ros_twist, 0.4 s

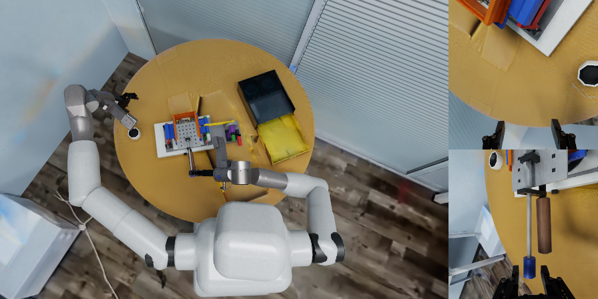R 289 167 153, 16 71 -69, 10 -71 -70, 31. L 587 440 206, 36 -27 -89, -62 65 -44, 65. Camera 38 52 1227, 31 -1 -95, -2 -100 0

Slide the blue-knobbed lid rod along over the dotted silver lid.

right_twist: {linear: {x: 0.004, y: 0.016, z: -0.016}, angular: {x: -0.01, y: -0.01, z: 0.00}}
right_gripper: {position: 0.023}
left_twist: {linear: {x: 0.000, y: 0.000, z: 0.000}, angular: {x: 0.00, y: 0.00, z: 0.00}}
left_gripper: {position: 0.065}
